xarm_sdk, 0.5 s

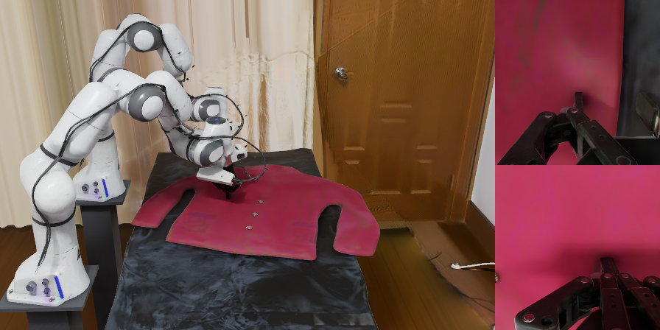R 478 199 26, 11 23 -97, -91 42 -1, 0. L 452 453 21, 6 -15 -99, -35 92 -16, 56. Camera 486 -1590 952, 3 91 -41, 100 -4 0
right.set_servo_cartesian([478.5, 198.8, 25.9, -179.7, 15.1, -114.9])
right.set_gripper_position(3)
left.set_servo_cartesian([451.8, 453.3, 21.5, -170.7, 0.2, -158.9])
left.set_gripper_position(541)

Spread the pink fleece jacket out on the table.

right.set_servo_cartesian([478.5, 201.7, 8.7, -180.1, 15.0, -114.9])
right.set_gripper_position(0)
left.set_servo_cartesian([452.4, 450.0, 2.7, -170.7, -0.1, -158.9])
left.set_gripper_position(151)
